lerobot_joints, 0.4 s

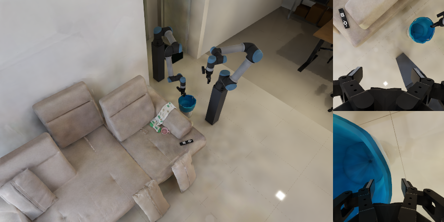R joints -114 1 59 -156 -89 80, 177 141 305, 3 11 -99, -24 -97 -11, 48. L joints -205 -117 116 -88 -90 17, 324 599 1023, -1 0 -100, -66 -75 0, 85. Camera 1811 1575 2677, -42 -46 -79, -74 67 1
{"right_j1.pos": -113.9, "right_j2.pos": 0.7, "right_j3.pos": 59.0, "right_j4.pos": -155.9, "right_j5.pos": -89.0, "right_j6.pos": 79.8, "right_grip.pos": 57, "left_j1.pos": -204.6, "left_j2.pos": -117.3, "left_j3.pos": 115.8, "left_j4.pos": -88.2, "left_j5.pos": -90.0, "left_j6.pos": 16.7, "left_grip.pos": 100}

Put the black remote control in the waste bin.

{"right_j1.pos": -114.0, "right_j2.pos": -3.3, "right_j3.pos": 63.1, "right_j4.pos": -156.5, "right_j5.pos": -88.9, "right_j6.pos": 79.8, "right_grip.pos": 57, "left_j1.pos": -204.6, "left_j2.pos": -117.3, "left_j3.pos": 115.8, "left_j4.pos": -88.2, "left_j5.pos": -90.0, "left_j6.pos": 16.7, "left_grip.pos": 100}
